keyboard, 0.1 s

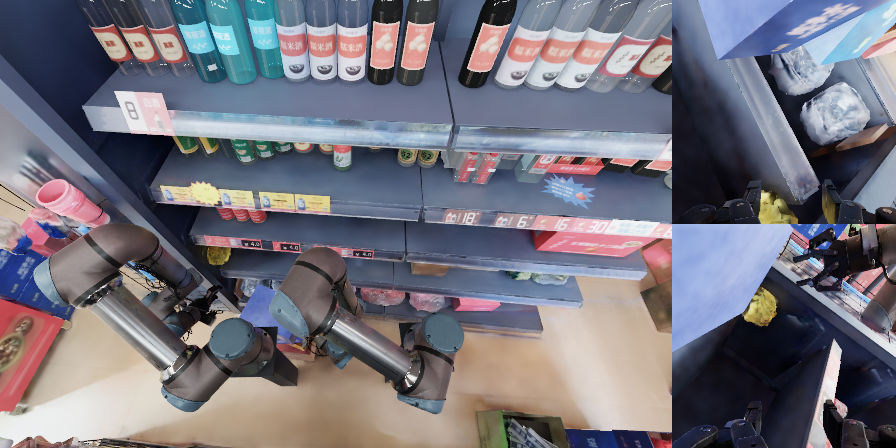R -209 1174 394, -70 -3 72, -40 -81 -42, 53. L -570 1266 472, 16 64 75, -51 70 -49, 52. Camera 729, -2 83 55, 100 2 0

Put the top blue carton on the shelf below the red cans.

R> d12 f14 s6 e1 l2 x1 L> d18 r6 s1 i2 e4 l2
